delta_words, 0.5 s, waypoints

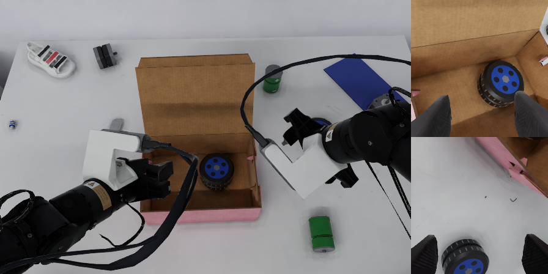R 155 568 287, -21 92 33, -65 -39 66, 56. L -97 557 256, 47 61 64, 88 -35 -32, 43. Camera 706, -2 87 49, 100 2 0

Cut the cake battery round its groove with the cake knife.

R right 23 down 36 near 92 tipaway 13 ccw 25 tipright 23 open 1 L left 132 down 77 away 58 tipaway 12 ccw 10 tipleft 16 close 1
